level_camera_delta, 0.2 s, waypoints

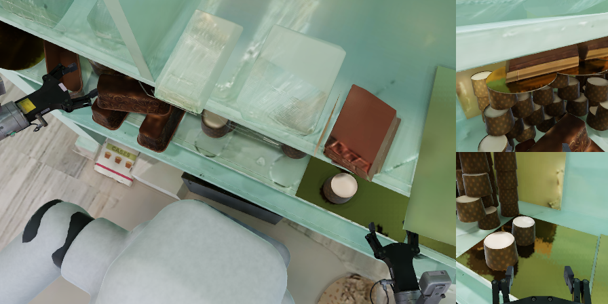R 359 847 53, -7 21 97, 100 -2 8, 70. L -317 743 357, 72 27 64, 65 5 -76, 71. Camera 929, 0 97 26, 100 0 0

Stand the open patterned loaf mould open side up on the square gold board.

R541501436497514500501
